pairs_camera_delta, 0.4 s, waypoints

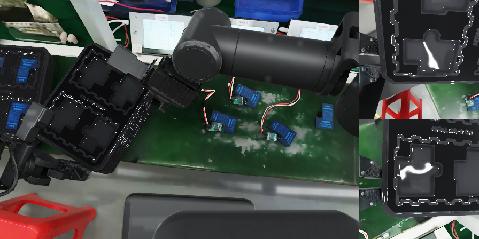R -63 -57 771, -23 8 97, 48 -86 18, 16. L -233 127 726, 49 23 84, 78 32 -54, 16. Camera 844, 0 -23 -97

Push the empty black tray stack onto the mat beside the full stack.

R: position x=+0 y=-2 z=+0 rotation rx=+0.6 ry=-0.2 rz=-0.5 grip=-1 | L: position x=+1 y=-1 z=+0 rotation rx=-0.2 ry=-0.2 rz=-0.9 grip=+1
